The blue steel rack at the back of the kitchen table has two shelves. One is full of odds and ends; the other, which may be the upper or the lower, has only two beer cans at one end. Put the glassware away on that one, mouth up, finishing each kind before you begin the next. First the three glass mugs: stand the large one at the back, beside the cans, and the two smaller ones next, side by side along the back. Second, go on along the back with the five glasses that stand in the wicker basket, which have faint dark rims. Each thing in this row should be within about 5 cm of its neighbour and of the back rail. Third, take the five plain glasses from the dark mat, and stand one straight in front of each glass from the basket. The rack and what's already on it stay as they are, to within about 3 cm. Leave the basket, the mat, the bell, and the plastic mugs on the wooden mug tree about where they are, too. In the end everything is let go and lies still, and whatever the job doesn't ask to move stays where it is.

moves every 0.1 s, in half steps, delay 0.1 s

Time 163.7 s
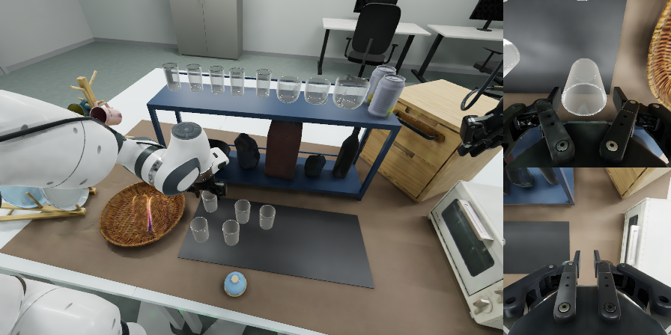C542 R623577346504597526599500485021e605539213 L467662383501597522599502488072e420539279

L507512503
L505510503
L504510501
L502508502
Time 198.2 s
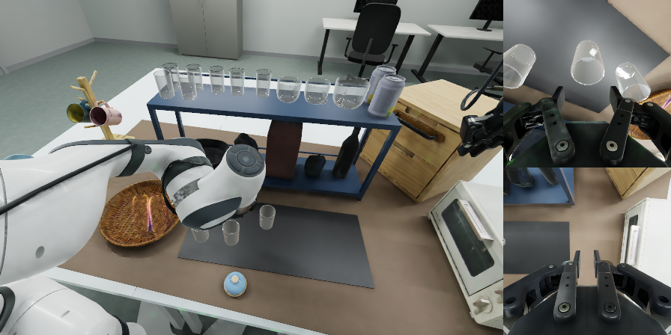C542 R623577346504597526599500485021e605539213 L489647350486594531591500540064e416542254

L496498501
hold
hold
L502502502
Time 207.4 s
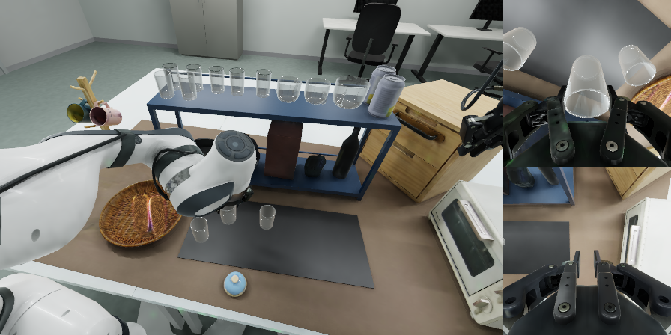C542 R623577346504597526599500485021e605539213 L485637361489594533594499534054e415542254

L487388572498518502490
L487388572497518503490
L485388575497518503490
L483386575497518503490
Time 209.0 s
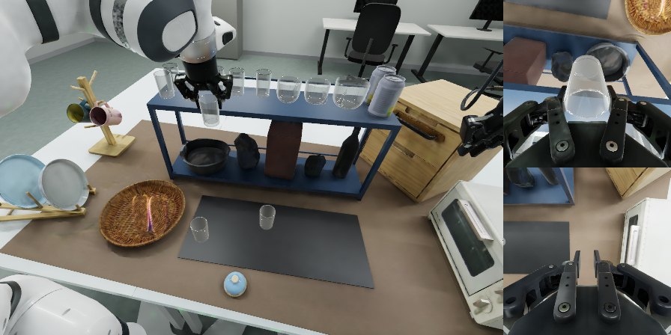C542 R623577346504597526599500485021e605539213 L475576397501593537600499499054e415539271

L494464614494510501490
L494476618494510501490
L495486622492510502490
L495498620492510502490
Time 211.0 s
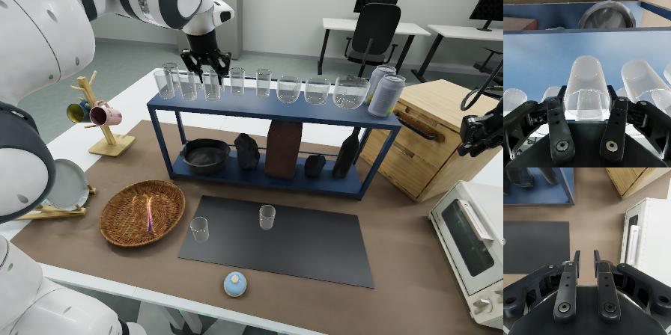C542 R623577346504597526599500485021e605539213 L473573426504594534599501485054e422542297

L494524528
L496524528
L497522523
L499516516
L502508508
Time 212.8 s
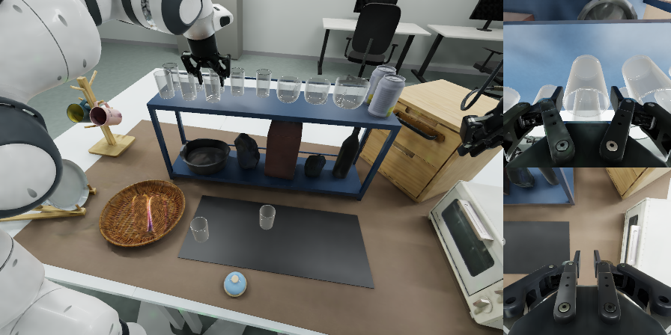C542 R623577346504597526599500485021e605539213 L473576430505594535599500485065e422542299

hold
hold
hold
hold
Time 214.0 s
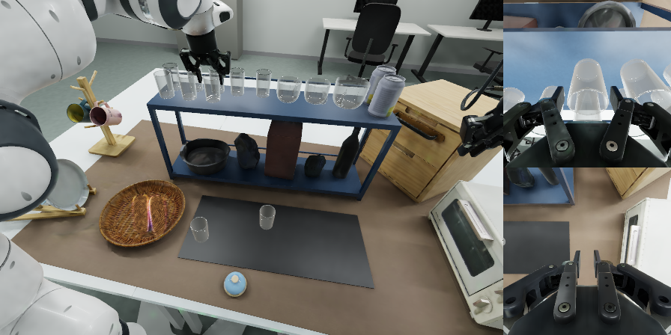C542 R623577346504597526599500485021e605539213 L473572423505594534599500485065e421541294

L510522402508508498500
L518540400512510497500
L525556405514512497500
L527566408516512497500
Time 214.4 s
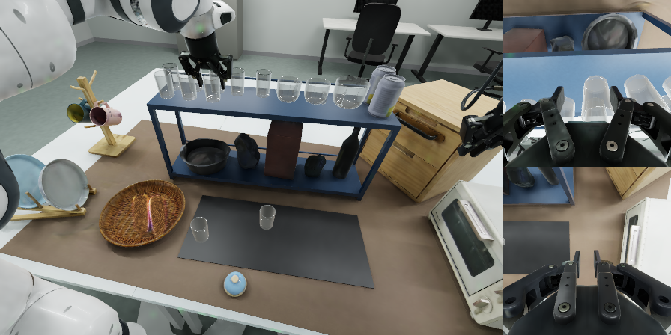C542 R623577346504597526599500485021e605539213 L477575412507593536598501481065e419539284

L529572414514514497500
L528576418513516495500
L529578424513516495500
L528578429513518495500
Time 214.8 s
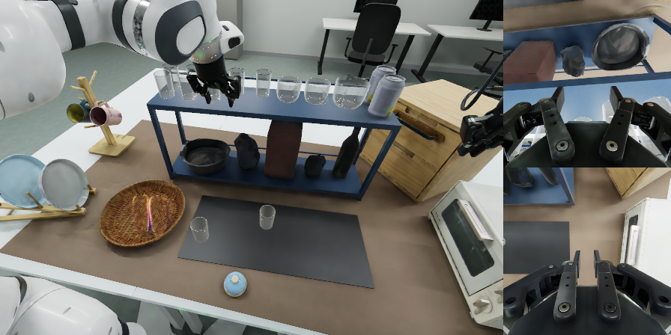C542 R623577346504597526599500485021e605539213 L483584403509592538597501475065e417539275

L529580433513520495500
L529580436511522496500
L530580440511524496500
L531580442511526496500
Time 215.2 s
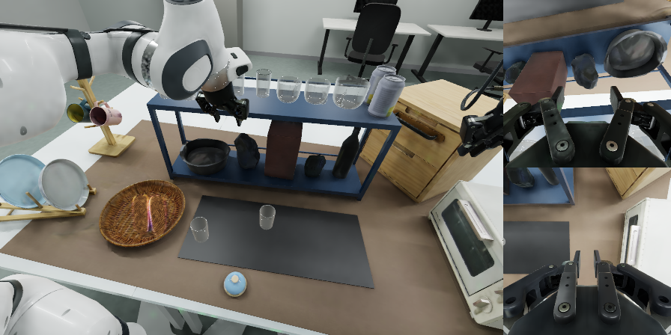C542 R623577346504597526599500485021e605539213 L489595396513591540595500468065e415539269

L531578444509528496500
L531578444509528496500
L531576446509528496500
L531576446509528496500
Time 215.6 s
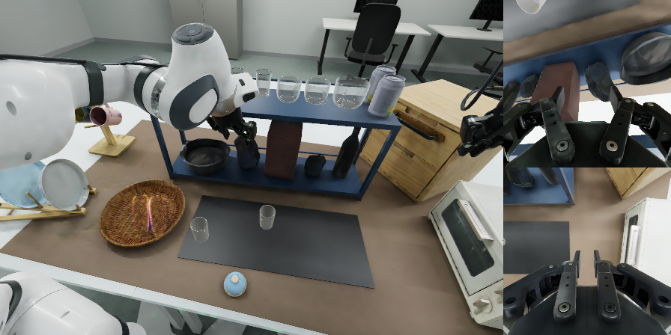C542 R623577346504597526599500485021e605539213 L496606390519590539591500458065e415539267

L533576446508528498500
L533576446506530499500
L536574447506530499500
L539576451505532497500
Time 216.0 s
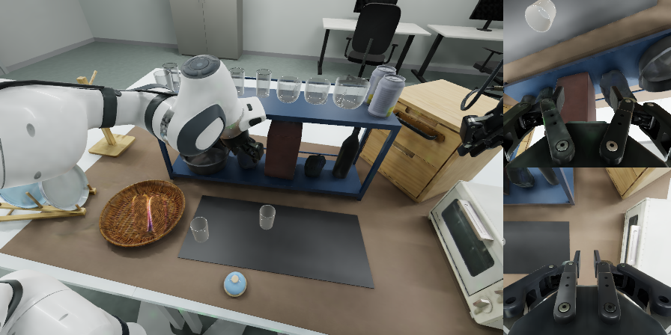C542 R623577346504597526599500485021e605539213 L502617383523590537585500447065e414539267

L539578455503532497500
L541580454502532500500
L542580456502532500500
L542578456502532500500
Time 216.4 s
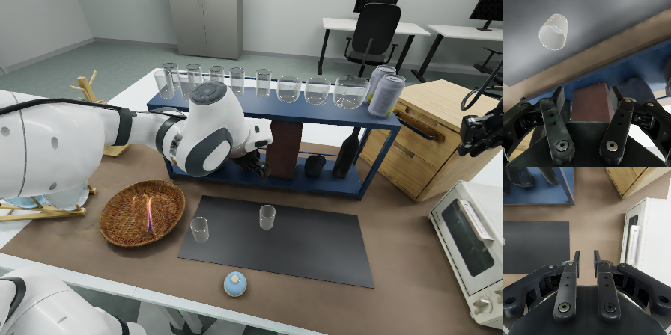C542 R623577346504597526599500485021e605539213 L509628376527591533577500437065e416539270

L540576457502530500500
L536570460504526499500
L528556467504520499500
L523546473505516497500
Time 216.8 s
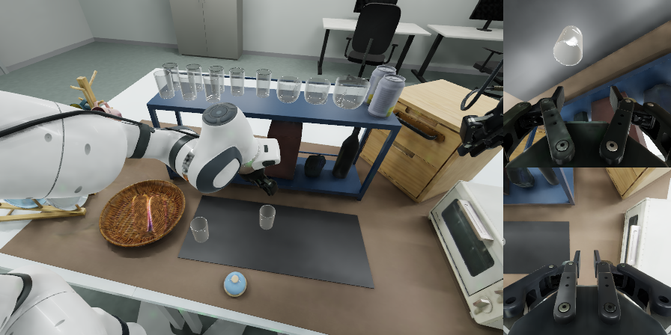C542 R623577346504597526599500485021e605539213 L516638370529591528570499429065e418539275

L515538476505514497500
L511532477505512497500
L508528480506512499500
L504520483505510497500
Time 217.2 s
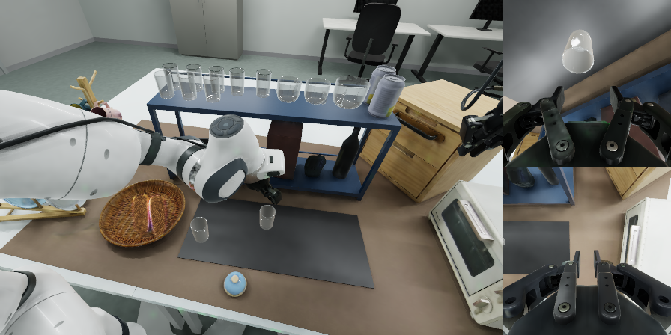C542 R623577346504597526599500485021e605539213 L519643368530592526567499426065e421539277

L503518485505508497500
L501516485505508497500
L501518484505508497500
L503518483505508497500
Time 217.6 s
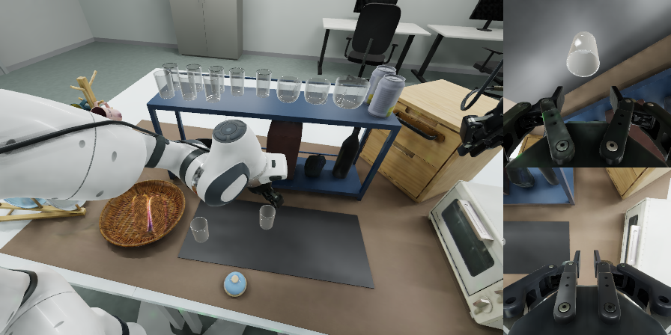C542 R623577346504597526599500485021e605539213 L520645367531592526566499425065e422539279

L501518484505506497500
L499514486505506497500
L496510491505506497500
L494506491505504497500
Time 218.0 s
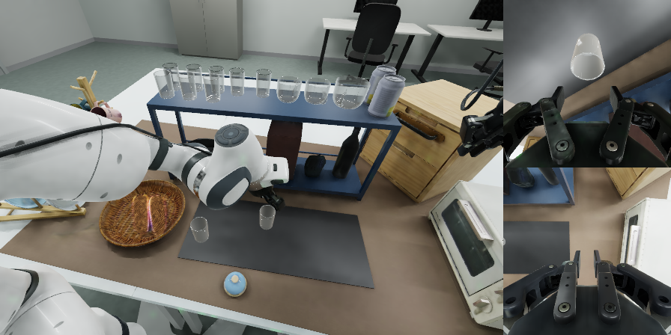C542 R623577346504597526599500485021e605539213 L521647365531592525565499424065e422539279

L492504493507504496500
L492502493507504496500
L492502493507504496500
L492502491506504499500
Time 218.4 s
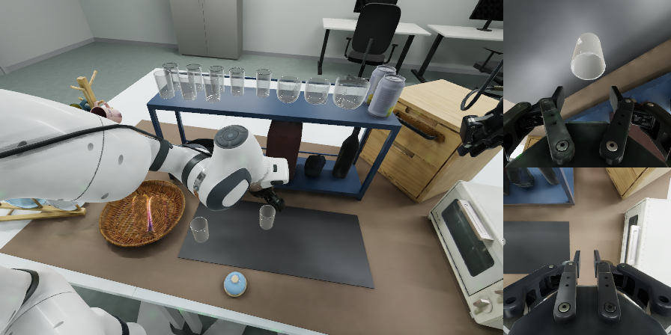C542 R623577346504597526599500485021e605539213 L522647365532591526565499424065e422539279

L491500494
L491496496
L492492500
L494492499
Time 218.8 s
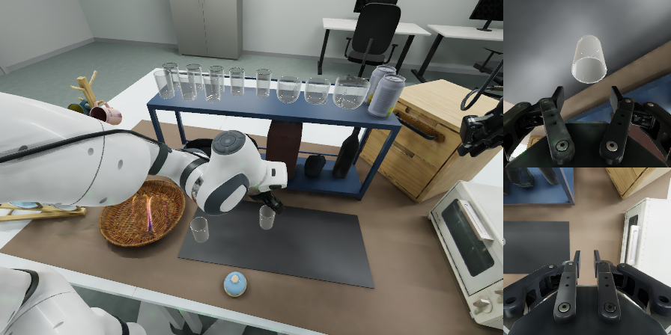C542 R623577346504597526599500485021e605539213 L521648364533591527564500423065e422539279

L496494501
hold
hold
hold
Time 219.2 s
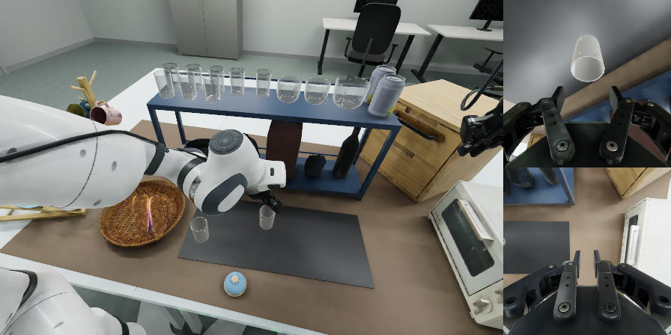C542 R623577346504597526599500485021e605539213 L520647364533590528564500423065e421539278

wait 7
L502516500498500500507
L502528502498500500507
L502544502498500500507
L503552505
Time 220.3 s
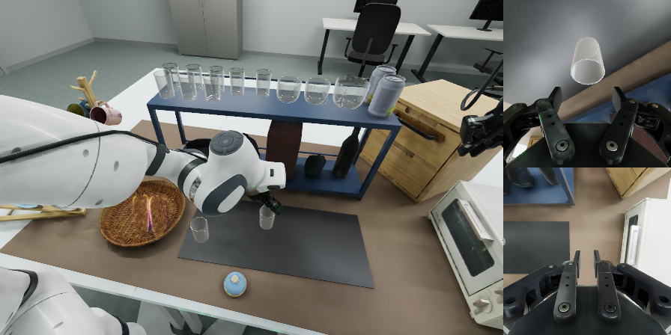C542 R623577346504597526599500485021e605539213 L520649364532591526564500423072e422539279

L506542507
L508538509
L508532509
L506528509
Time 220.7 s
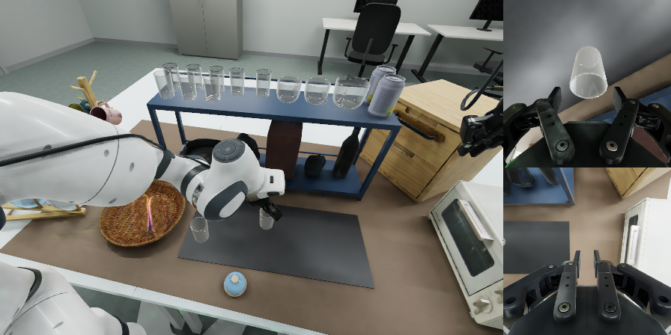C542 R623577346504597526599500485021e605539213 L520656364531592525563500423072e424539282

L506526509503498497500
L506522509503498495500
L504520509503496495500
L504520509503496495500
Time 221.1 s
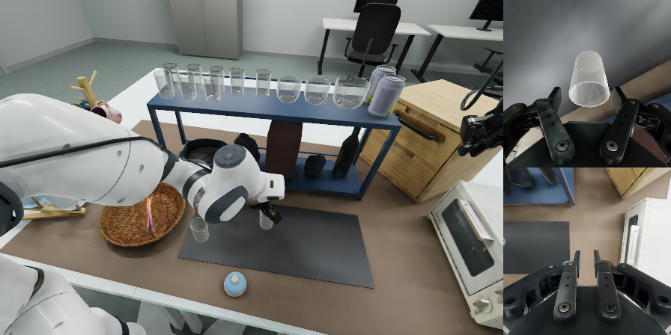C542 R623577346504597526599500485021e605539213 L520659364531592525562500422072e426540285

L504520509503496495500
L504514509503494495500
L504508509503494495500
L504504509503494495500
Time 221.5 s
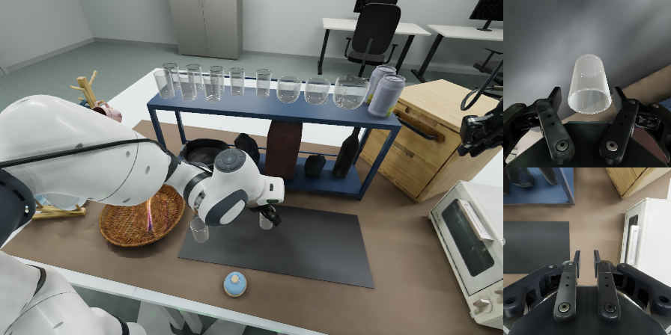C542 R623577346504597526599500485021e605539213 L520662364531592525562500422072e427540286

L504500509503494495500
L502498510503494495500
L502498510503494495500
L502500508503496495500
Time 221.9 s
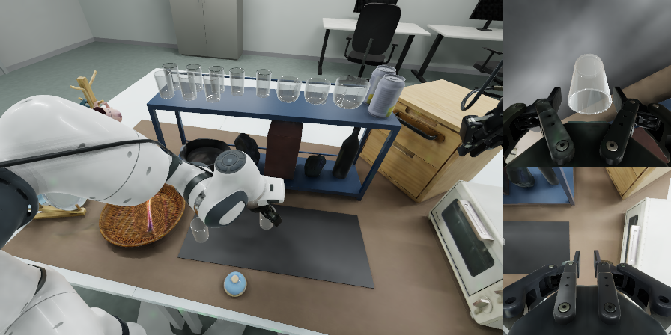C542 R623577346504597526599500485021e605539213 L521662364531591526563501422072e428540287

L501502504
hold
hold
hold
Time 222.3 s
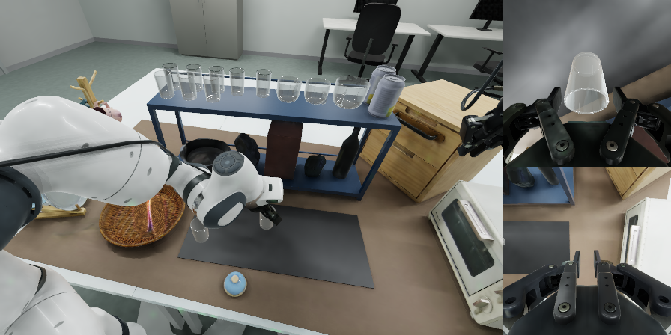C542 R623577346504597526599500485021e605539213 L521662365532591527564500423072e428540287

hold
hold
hold
L500498500500500500460
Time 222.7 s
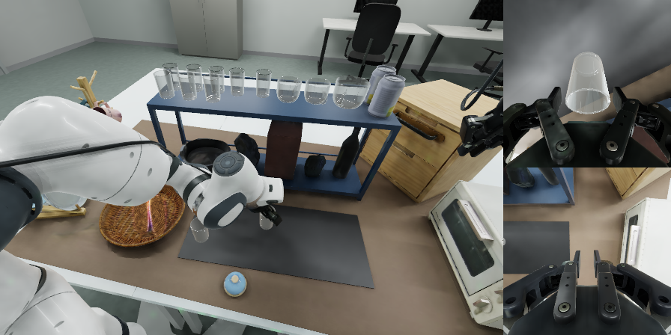C542 R623577346504597526599500485021e605539213 L521662365533591527564500423072e428540287

L500498500500500500460
L500498500500500500460
L500498500500500500460
L500498500500500500460
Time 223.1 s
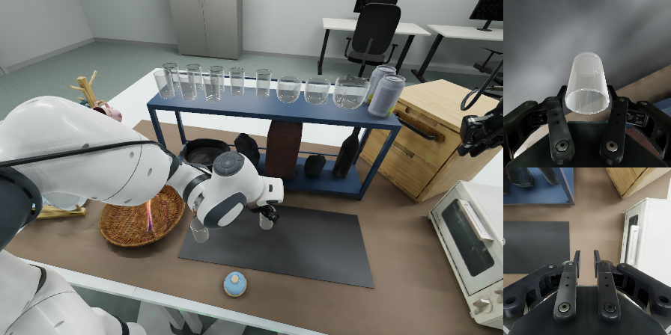C542 R623577346504597526599500485021e605539213 L521662365533591527564500423054e428540287

L500498500500500500460
L500498500500500500460
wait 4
L500482500
L500466500
L500440500
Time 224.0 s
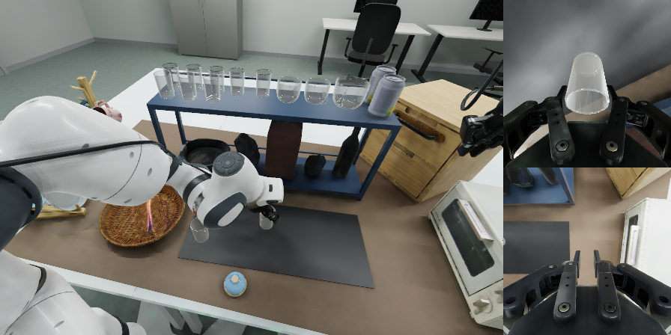C542 R623577346504597526599500485021e605539213 L521661365533590528564500423054e427540286

L498420498
L497432497
L498452492
L500476490
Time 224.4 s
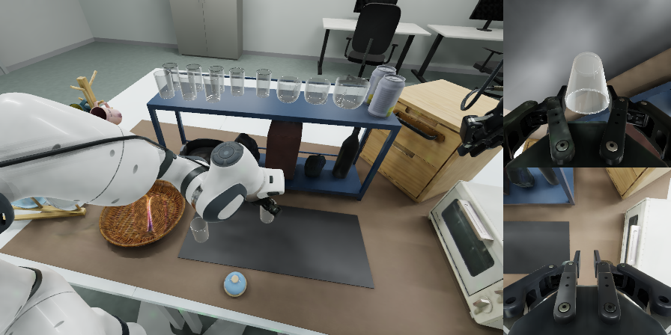C542 R623577346504597526599500485021e605539213 L521652366533590529565501424054e424539282

L500492490495504503490
L502498489495504503490
L502498491495504503490
L505494493
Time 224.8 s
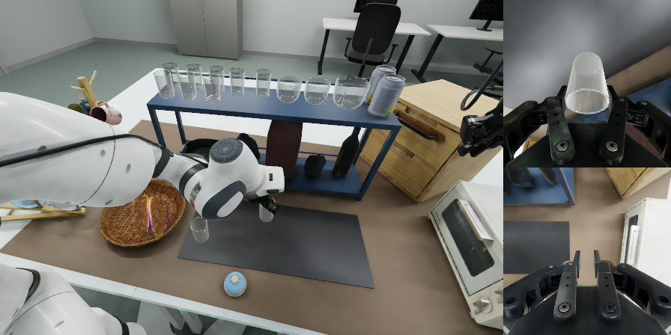C542 R623577346504597526599500485021e605539213 L520652365532590528565501424054e423539281

L505494495
L503494497
hold
hold
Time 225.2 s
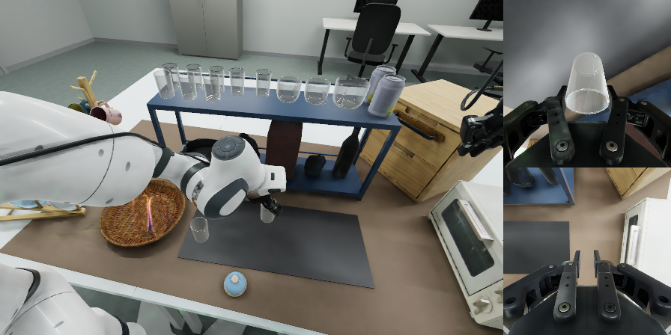C542 R623577346504597526599500485021e605539213 L521651364532591527564500423054e423539281

L497500503
hold
hold
hold
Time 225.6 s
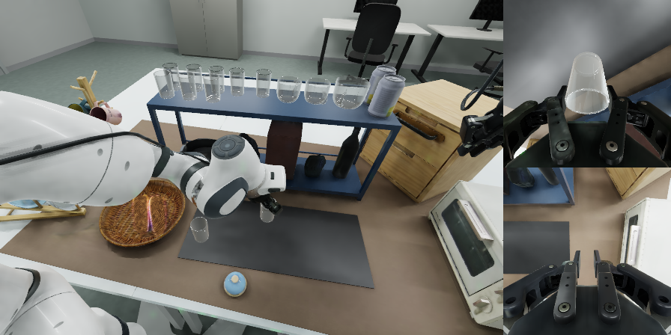C542 R623577346504597526599500485021e605539213 L521651365532591527564500423054e423539280

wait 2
L494482509
L488464521
L477430534
L470402543
L465376546
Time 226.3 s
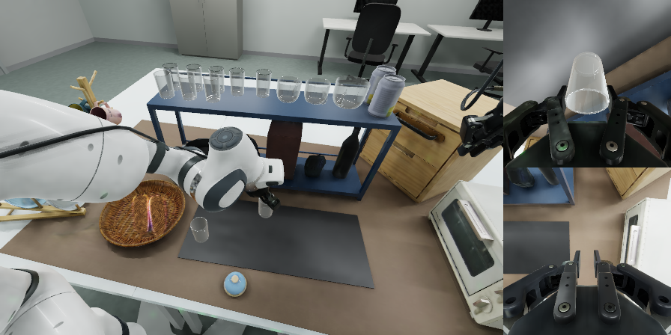C542 R623577346504597526599500485021e605539213 L518644369532591526564500423054e420539278

L461360547
L459354548502502500490
L459354548
L460358553
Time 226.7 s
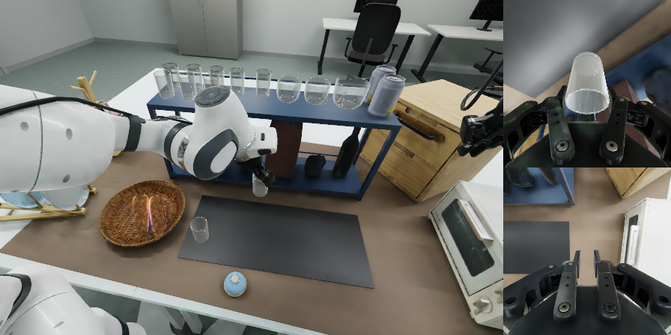C542 R623577346504597526599500485021e605539213 L512620376533591527563500423054e414539272

L462360559500502500490
L463362565
L466364571498502502490
L469368576
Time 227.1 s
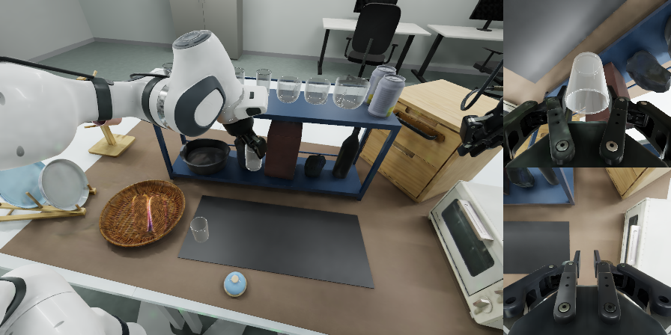C542 R623577346504597526599500485021e605539213 L506600382534590526562500422054e411539270

L472370582499502504490
L478386589
L481400594
L482422600497500505490
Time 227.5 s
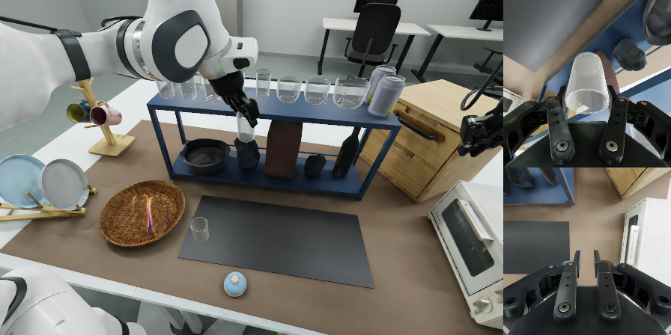C542 R623577346504597526599500485021e605539213 L501579389534590526561500421054e412539273

L485436603
L483452610
L484462616498500502490
L483478622
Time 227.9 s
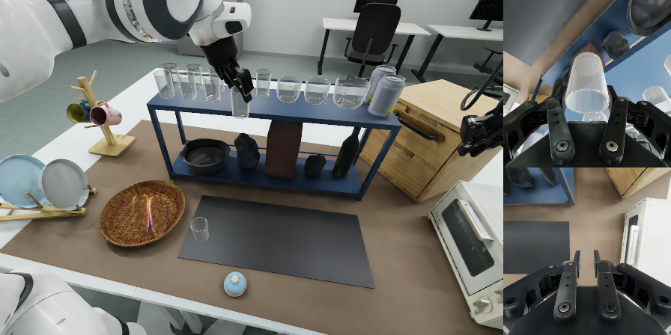C542 R623577346504597526599500485021e605539213 L497569399534591525560500420054e416539281

L480488625
L481504623
L483514614
L489518594
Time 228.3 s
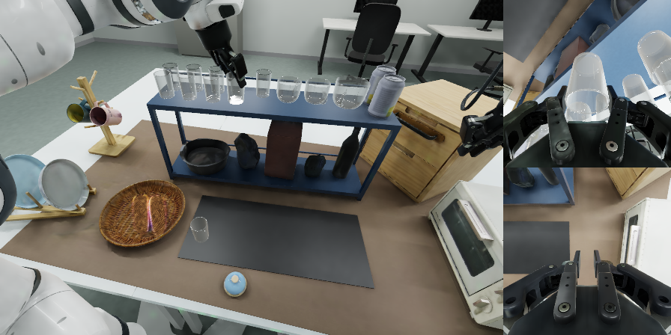C542 R623577346504597526599500485021e605539213 L493567413534591525559500420054e421540291

L491524582500498500490
L492526569
L491526561
L491528553
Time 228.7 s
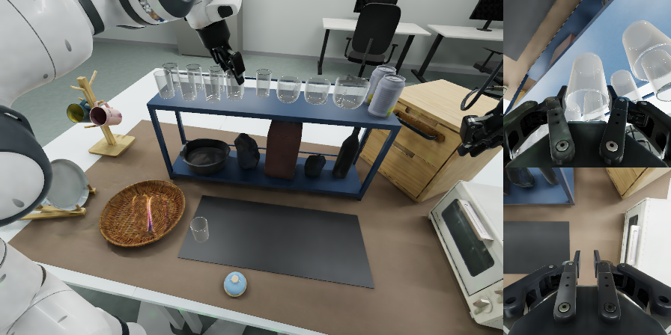C542 R623577346504597526599500485021e605539213 L493568418534591525559500419054e422541296

L494530548
L495532544
L497532542
L496534540
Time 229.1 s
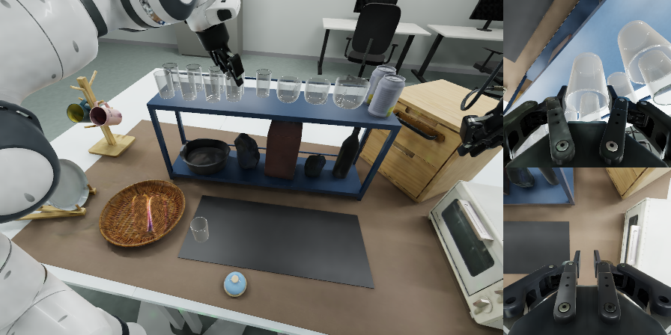C542 R623577346504597526599500485021e605539213 L492570420534591524559499419054e423542298

L498534539
L498534537
L497530535503496497490
L497526535503496497490
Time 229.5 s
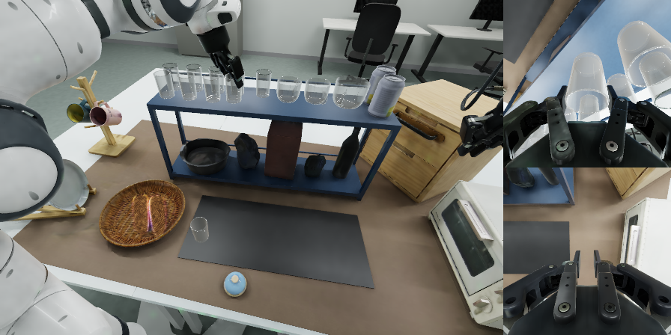C542 R623577346504597526599500485021e605539213 L492572421534591523558499419054e423542299

L495524534504494499490
L495524534504494499490
L495524534504494499490
L496522529504494499490
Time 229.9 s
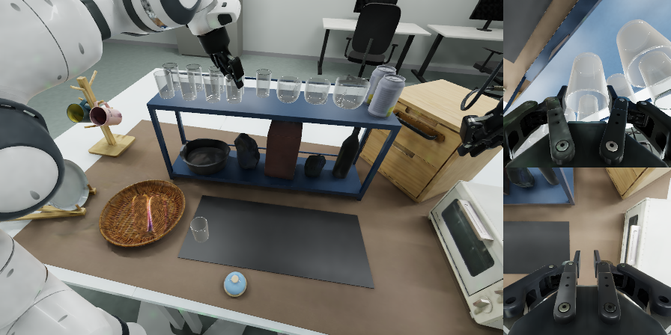C542 R623577346504597526599500485021e605539213 L492573422534591524559499419054e423542299

L498516519
L502506508
hold
hold
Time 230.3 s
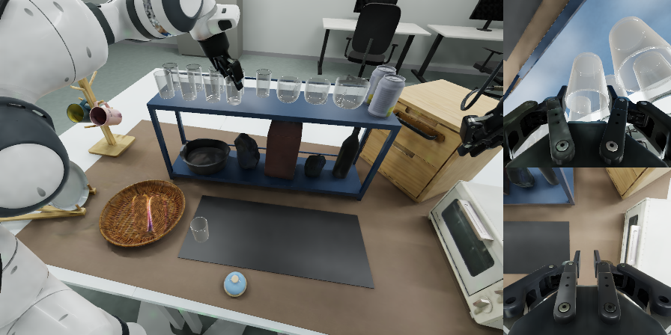C542 R623577346504597526599500485021e605539213 L492575425534590525560500420054e424543300

hold
L498498498
L496498499
L496498499
L496498499
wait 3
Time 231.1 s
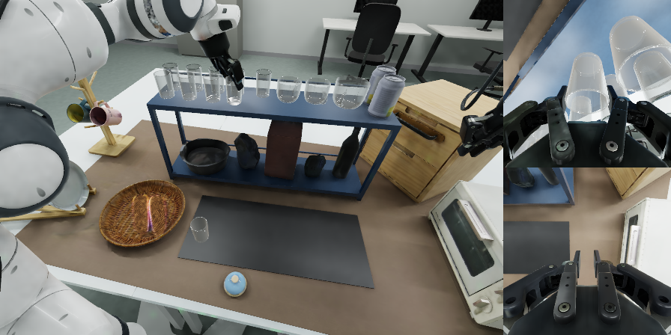C542 R623577346504597526599500485021e605539213 L492575425534591526560500420054e424543300

hold
hold
hold
hold
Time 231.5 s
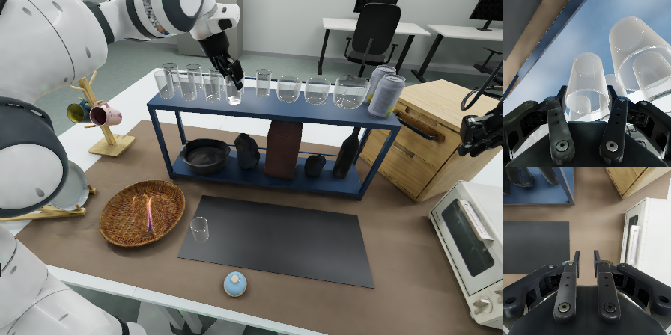C542 R623577346504597526599500485021e605539213 L492575425534590526561500420054e424543300

hold
L502502498498502500514
L502502498498502500510
L500502498498502500510
L500502498498502500507
